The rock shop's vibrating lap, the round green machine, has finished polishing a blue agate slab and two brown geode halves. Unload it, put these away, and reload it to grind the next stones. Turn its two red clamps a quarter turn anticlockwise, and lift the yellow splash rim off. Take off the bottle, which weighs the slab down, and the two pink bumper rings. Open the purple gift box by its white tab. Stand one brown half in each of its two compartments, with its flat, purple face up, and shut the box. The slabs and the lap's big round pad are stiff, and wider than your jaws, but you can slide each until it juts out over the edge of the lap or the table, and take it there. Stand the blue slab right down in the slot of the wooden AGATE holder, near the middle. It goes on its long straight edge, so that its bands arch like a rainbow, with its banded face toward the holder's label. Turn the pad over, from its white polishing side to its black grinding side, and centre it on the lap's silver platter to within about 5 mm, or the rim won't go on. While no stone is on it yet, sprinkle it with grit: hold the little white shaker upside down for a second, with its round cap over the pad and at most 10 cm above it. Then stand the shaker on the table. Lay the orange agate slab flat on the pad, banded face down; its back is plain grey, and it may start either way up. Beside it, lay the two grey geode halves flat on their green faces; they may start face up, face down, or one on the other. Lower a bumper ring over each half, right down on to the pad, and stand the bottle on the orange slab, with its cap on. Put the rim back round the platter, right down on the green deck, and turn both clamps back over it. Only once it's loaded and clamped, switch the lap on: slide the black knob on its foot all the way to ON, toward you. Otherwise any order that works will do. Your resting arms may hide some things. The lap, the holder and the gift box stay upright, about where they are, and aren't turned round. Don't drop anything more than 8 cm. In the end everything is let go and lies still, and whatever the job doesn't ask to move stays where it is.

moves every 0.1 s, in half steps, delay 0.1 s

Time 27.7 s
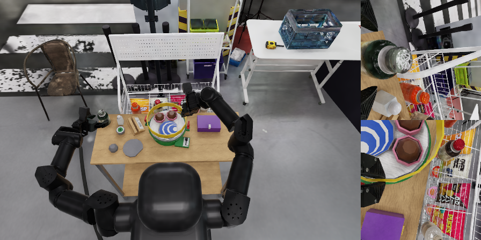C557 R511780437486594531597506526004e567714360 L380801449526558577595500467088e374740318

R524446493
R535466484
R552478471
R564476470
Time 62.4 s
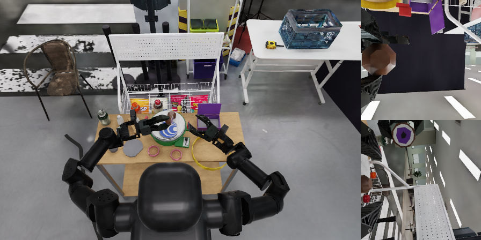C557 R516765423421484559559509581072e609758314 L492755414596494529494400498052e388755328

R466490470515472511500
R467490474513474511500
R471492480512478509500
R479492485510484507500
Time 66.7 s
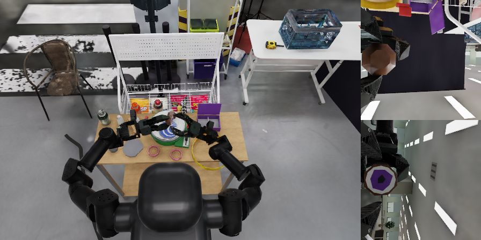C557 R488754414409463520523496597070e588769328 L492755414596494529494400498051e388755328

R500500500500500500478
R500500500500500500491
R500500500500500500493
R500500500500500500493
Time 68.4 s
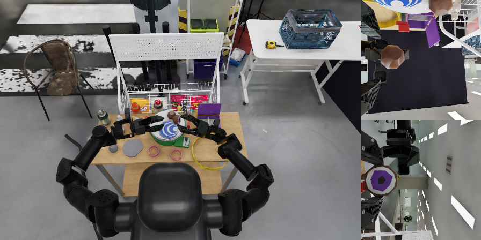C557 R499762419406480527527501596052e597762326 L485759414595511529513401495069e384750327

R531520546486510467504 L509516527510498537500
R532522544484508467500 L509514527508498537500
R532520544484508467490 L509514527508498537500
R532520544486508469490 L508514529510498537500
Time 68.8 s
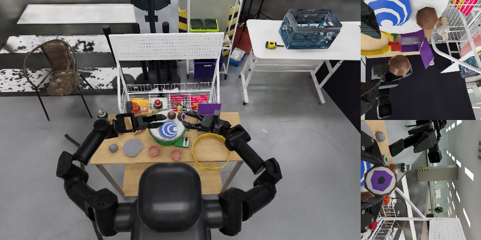C557 R505768428406507534534506594052e602753329 L486764419588535531540409491069e386745332

R534520542486508469504e501470520 L509516527510498537500
R538526542484510467500 L511516527508500537500e530486534
R538520540486512469490 L509516527508500539500e534486536
R538520536486510469490 L506512530510498537500
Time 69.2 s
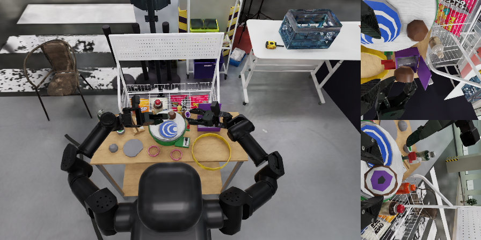C557 R512774436413533537542508590052e602745334 L488769424575557534564425486069e391741339

R540528530484510467504 L504512530510498537500
R540526528484510467500 L506518528508498537500
R543528522486510469490 L506518528508498537500
R543528516486510469490 L506518528508498537500
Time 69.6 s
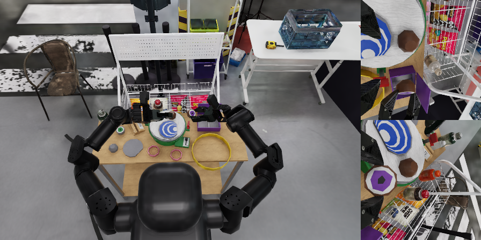C557 R520781441427557538550507586052e599738340 L489774429556573539582446482069e399736346

R548534509484510467504 L506516528508498537500
R546532505484510469500 L504516528508498539500
R544532501484510471490 L503514526508498535500
R538526498487508475490 L503512522506498528500
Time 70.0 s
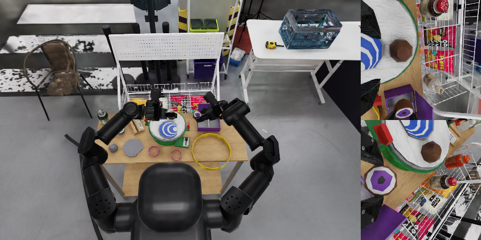C557 R530788442446577534558505582052e595732345 L490778434534583544594472481069e409731353

R530520498491506481504 L501512520505498522500
R520512499495504490500 L501504512503498512500
R516512501494502492490 L497502512503498510500
R518512501493502490490 L499502514503498512500
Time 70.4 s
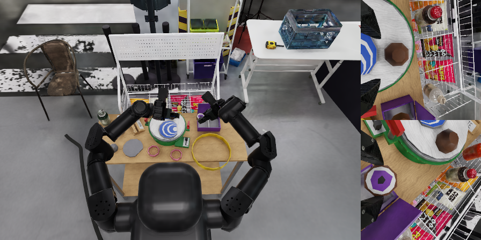C557 R535792442456584531561502579052e592729348 L490780437522586546597486481069e416729356

R516512499495504490504 L503502510503498512500
R516510501496504492500e490504505 L499502510503498510500
R516510499496504494490 L499502510504498508500
R508510496494502496490 L499502510504498508500
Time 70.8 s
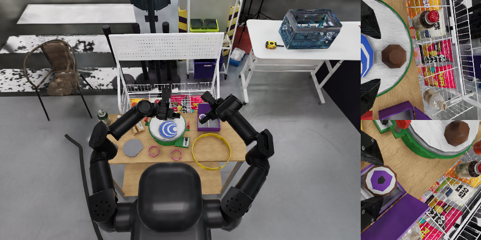C557 R538794442463588529563500578052e589728350 L491781439514587548598494481069e420727357

R514510499494502492504 L501502510501498510500
R510508501496502494500 L500500508502498506500
R504504500498502498490 L500498506
R504502500 L496498504
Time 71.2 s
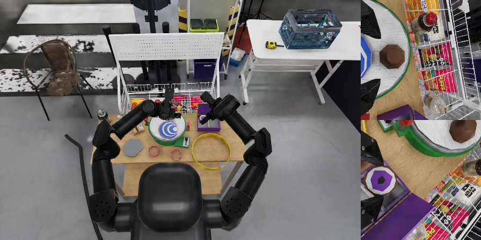C557 R540796441467591527563500577052e587728351 L491782440510587549598499481069e423727358

R504500502500502500504
R504500502
R502500502500500500490
hold
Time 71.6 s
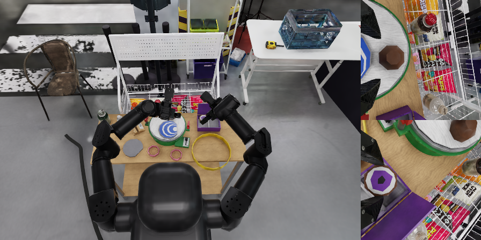C557 R540796441467591527564500577052e587728351 L491782440510587549598499482069e423727358

R500500500500500500504
hold
R500500500500500500490
hold
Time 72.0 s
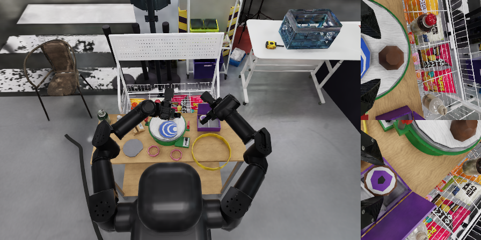C557 R540796441467591527564500577052e587728351 L491782440510587549598499482069e423727358

R500500500500500500504
hold
R500500500500500500490
hold
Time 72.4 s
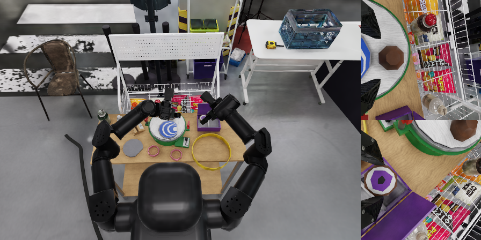C557 R540796441467591527564500577052e587728351 L491782440510587549598499482069e423727358

R500500500500500500504
hold
R501512510500500500490 L501514510500496502500
R501526520 L501528518500492502500
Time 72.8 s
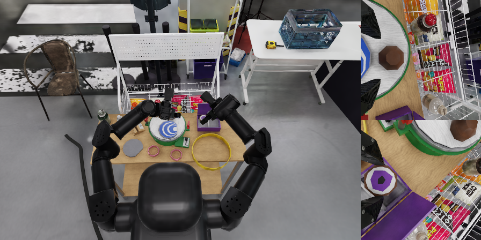C557 R540796442467591527564500577052e587728352 L490782440509586549598500483069e424727358

R503536518498500500504 L503540520500492500500
R505538514 L501542520
R506524508500500500490 L501528510
R502524500 L502520508
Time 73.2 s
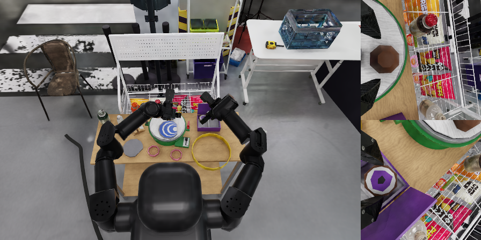C557 R540802446467591527563500577052e583730353 L491789444507586550599500487069e427728358

R502526500500500500504 L503520510
R502526498 L504522508
R502516500500502500490 L502514504
R500512500 L500508502
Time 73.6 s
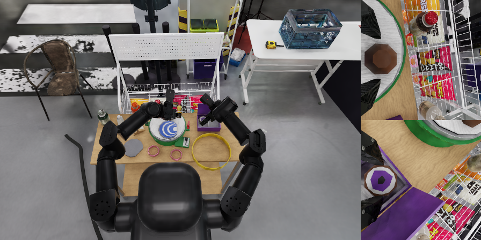C557 R540806446467591527563500577052e583732353 L491792446507586550599500487069e429729359

R500512500500500500504 L502506502
R500516500 L502508502
R502518500500500500490 L502508500
R502518500 L502508500
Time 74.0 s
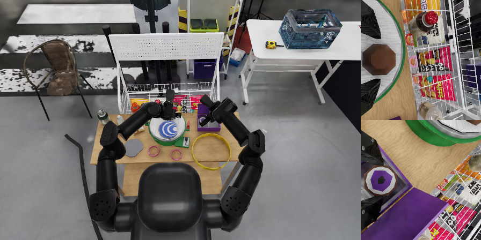C557 R540809446467591527563500577052e583733353 L491793447507586550599500487069e430729359

R502512500500500500504 L504506500
R500506500 L502504500
R502502500500500500490
hold
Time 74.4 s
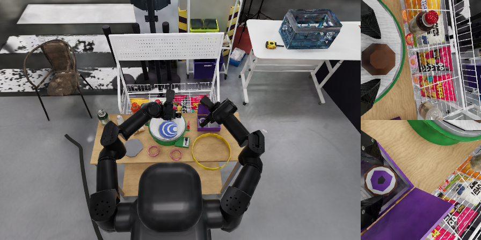C557 R540810446467590527563500577052e583734353 L491793447507586550599500487069e430729359

R502502500500500500504
hold
R502502500498500500490
hold
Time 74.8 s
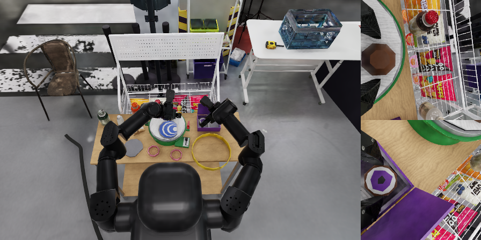C557 R541811446467591527563501577052e583734353 L491793447507586550599500487069e430729359

R498498502500500500504
hold
R498498500500500500521 L500500500500498500475
R498498500500500500521 L500500500500498500475
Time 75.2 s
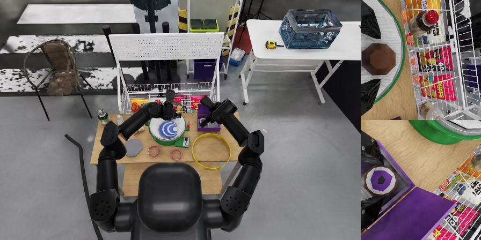C557 R541811446467591526564501577053e582734353 L491794447506586550599500487067e430729359

R498498500500500500517 L502500500500500500480
R498500500500500500507 L502498500500500500492
L502498500500500500493
L502498500500500500493
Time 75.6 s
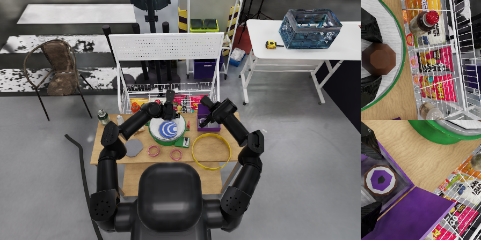C557 R541810446467591526564501577072e582734353 L491794447506586550599500487052e431729359

hold
hold
L500470500
L500442498498500498490
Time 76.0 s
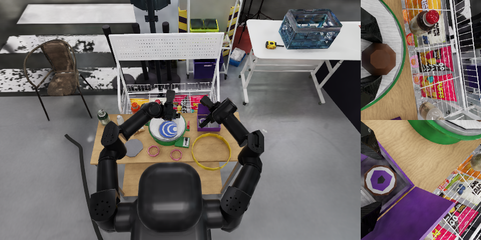C557 R541810446467591526564501577072e582734353 L491793447506587549599500487052e430729359

R500470496 L502428492499500482490
R500442496 L499434484498500470490
R499430484504498504500 L495460482496500472490
R496438464506498506500 L505480480495502474490
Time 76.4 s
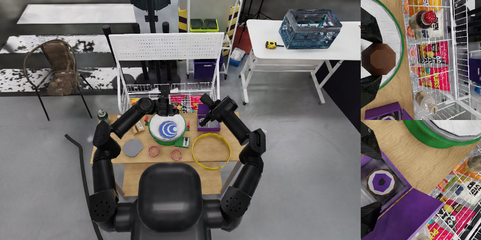C557 R540803444466590526563501577072e584731352 L491781444518586548598486487052e423727358

R499444454504498506500 L505488480495502476490
R480454461509494517500 L499484480496502472490
R472462470516492527500 L503480476496502466490
R472472470516492531500 L497480474494502464490
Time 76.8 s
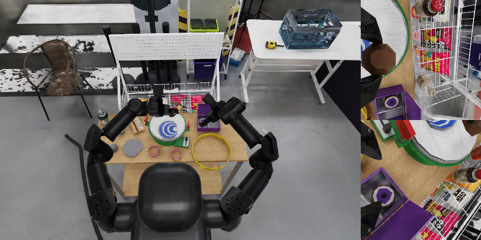C557 R537792437457585530561503579072e595731345 L492777440537582544593466486052e413730355

R471474474516490533500 L500480472494502464490
R469476476516490533500 L499478474496502464490
R473478474514492531500 L502480472494502464490
R471476474516492531500 L500480472494502466490
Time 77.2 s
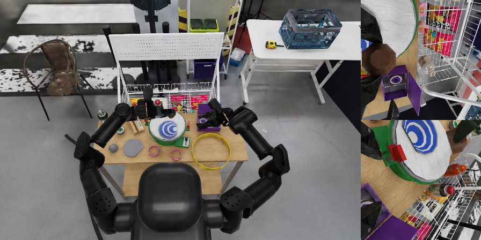C557 R529786432436567536554507584072e605737334 L492772434558571540580441487052e403736349

R473476474516492531500e523534453 L499480474494502466490
R474480472514490531500e516536457 L499480474494502464490e474540468
R471478474514490531500 L499480474494502464490e478542467
R473478474514492531500 L500482472494502464490
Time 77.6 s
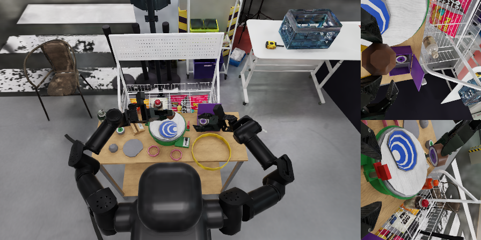C557 R522779427419545538546508588072e610743326 L493767429576554536561422488052e397743342

R472478472516492531500 L497480474494500466490
R474480472514492531500 L497482474494502466490
R473480474514490531500 L499480474494502466490
R473480478514492531500 L495482474494502466490
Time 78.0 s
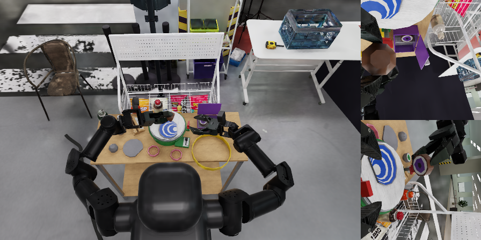C557 R515772421409520536538506592072e610749320 L493762423588533533538408491052e393749336

R475482479514492531500 L497480474494502464490
R473480478514492531500 L497482474492502465490
R475482481514492531500 L498482472494502466490
R477484481514492529500 L497484478496500472490
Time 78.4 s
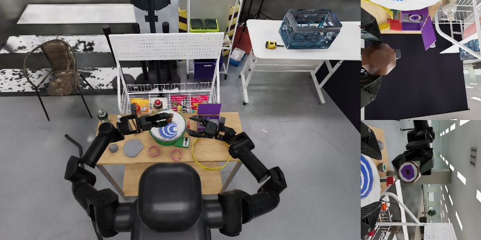C557 R508766416405494530530503595072e605758319 L493757418595510530512401495052e391755331

R483488487511496525500 L499492482495500480490
R487490489509496519500 L499490488497500484490
R494498496503498510500 L498496494498500492490
R496498498504500508500 L498498496
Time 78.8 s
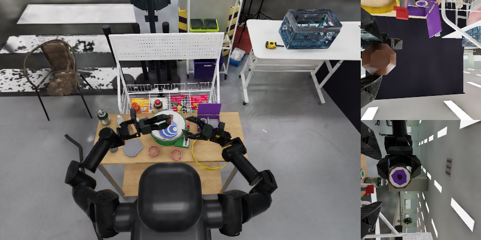C557 R504762413406476524525500597072e599766320 L493755415595498530498400498052e391759328

R496496496506498508500 L500496496500502496490
R492498494504498508500 L500496496e506510496
R496498496504498508500e476522497 L498500500498500496490
R494496496505498510500e474524499 L498500498
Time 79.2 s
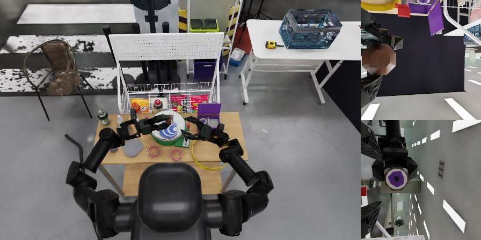C557 R502760411407469522523498597072e595768320 L493755414596495529496400498052e392760327

R496498498503500510500 L498500498500500496490
R498500498502498506500
R500506500
R502506502
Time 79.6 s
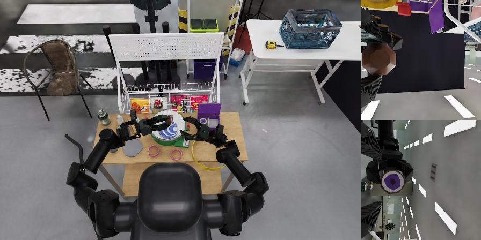C557 R501759410409463519522497598072e592772320 L493754414596493529494400498052e392761327

R502504502
R502504500
R502504500
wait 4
R486494505
R469488510502502498500
R459480510
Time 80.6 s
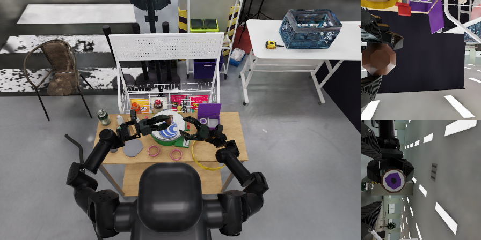C557 R500759411409464520523497597072e591772321 L493754414595493529494400498052e392761327

R464480506
R468482502
R480488501
R484490499
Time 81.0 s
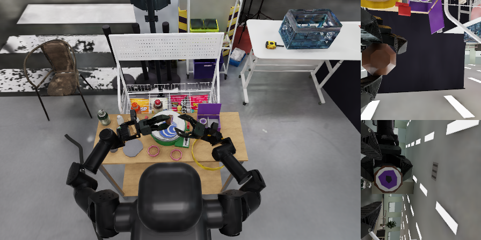C557 R494757413409464520523496597072e588772324 L493754414595493529494400498052e392761327

R482490501
R480488501
R482488501
R482488501
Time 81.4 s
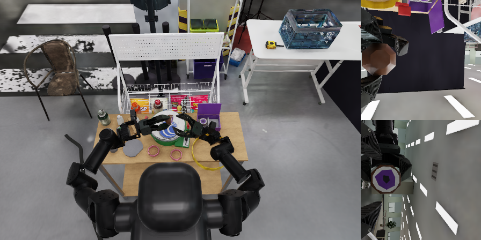C557 R491756414409464520523496597072e587772325 L493754414595493529494400498052e392761327

R482490501
R486490499
R492494498
R494494498
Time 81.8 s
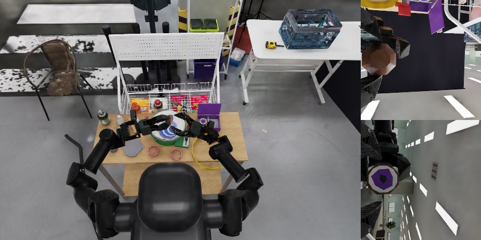C557 R489755414409464520523496597072e586772326 L493754414595493529494400498052e392761327

R496494498
R496494498
R496494498
R496496498
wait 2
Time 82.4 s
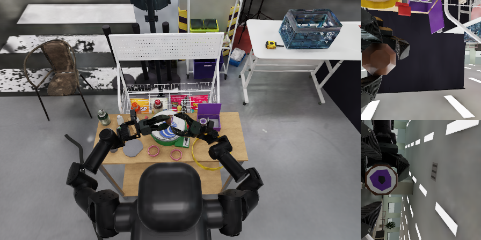C557 R488754414409464520523496597072e586772326 L493754414595493529494400498052e392761327

hold
R500500500500500500473
R500500500500500500473
R500500500500500500479
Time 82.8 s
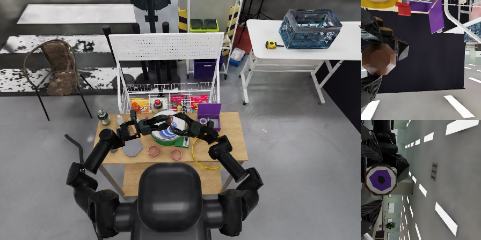C557 R488754414409464520523496597060e586772326 L493754414595493529494400498052e392761327

R500500500500500500491
R500500500500500500493
R500500500500500500493
R500500500500500500493
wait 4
L500500500500500500519
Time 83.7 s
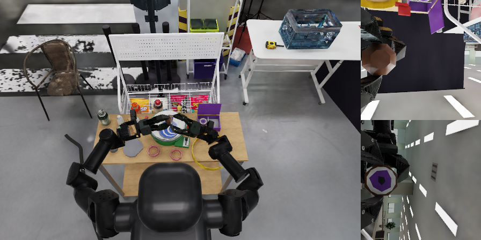C557 R488754414409464520523496597052e586772326 L493754414595493529494400498052e392761327

L500500500500500500519
R528512498498500498490 L472504492500500504515
R554522493496500496490 L445510487502500508506
R568534508491504481504 L454518503505500520500
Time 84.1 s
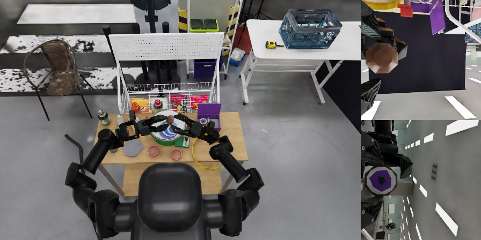C557 R491756413409465520522497597052e588771325 L489755413596495528495400498069e390760326

R563534518490506471500 L483524515506502532500
R541514514495504482490 L495510514507500522500
R537514514493504480490 L497512518507500522500
R545528519488504471504 L503524522508502535500
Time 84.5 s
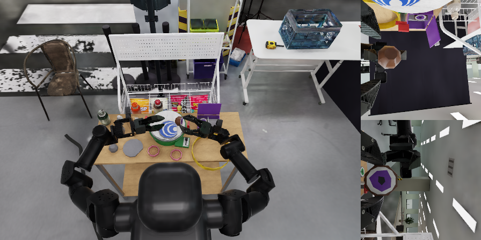C557 R502762416405481525525500597052e598765322 L486759414596511527513401494069e388755328

R561526527488506465500 L504516528510502537500
R553526525488506467490 L505518526510502537500
R553526523488506467490 L503524526510502539500
R555528523488506465504 L505520526510504537500
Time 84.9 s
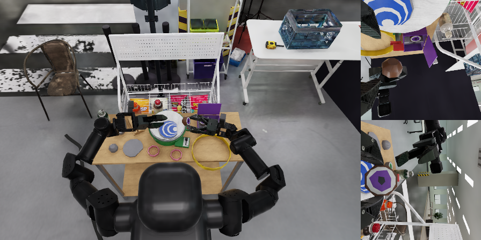C557 R513769421405507529530503595052e606755322 L487765419590535527539409487069e391749334

R557524525488506465500 L505520526510504537500
R555524527488506467490e507472512 L503520526510502539500
R555524525488504467490e501476516 L503520526510502539500
R555522527488506469504 L505520524508502537500
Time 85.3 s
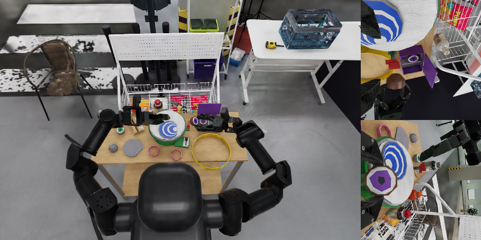C557 R524777425411534531534505594052e609747324 L488770423577557528563425480069e396742342

R558524531488508467500 L505520524508502537500
R559528527488506467490 L503520526510502539500
R557524527488506467490 L503520526510504539500
R557528527486508467504 L503520526510504537500e552476531
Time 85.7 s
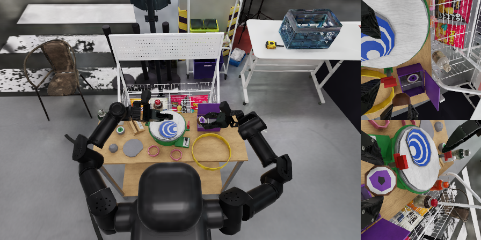C557 R536783430424557530539504592052e607742330 L490775428560574530580446474069e404736349

R556526529486508467500 L500520528510502537500e554478529
R557528527486506467490 L503520526508502537500
R551524525488506471490 L501518524508502535500
R543520520489506475504 L501516522506500528500
